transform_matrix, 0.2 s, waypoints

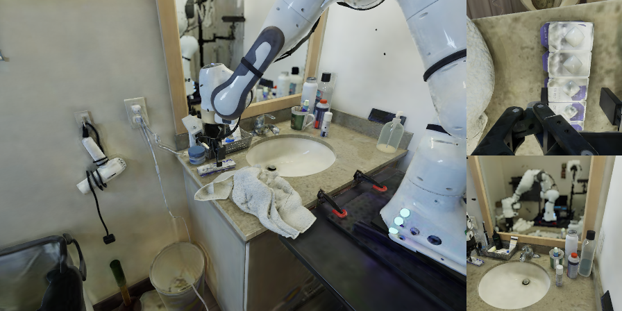R 553 278 39, 1 -1 -100, 99 -15 1, 58. Camera -104 622 498, 72 -46 -51, -54 -84 0
matrix: 0.152 0.988 0.013 0.553 0.988 -0.152 -0.005 0.278 -0.003 0.014 -1.000 0.039; gripper: 0.058

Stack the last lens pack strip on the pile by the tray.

matrix: 0.153 0.988 0.004 0.549 0.988 -0.153 -0.004 0.285 -0.003 0.004 -1.000 0.103
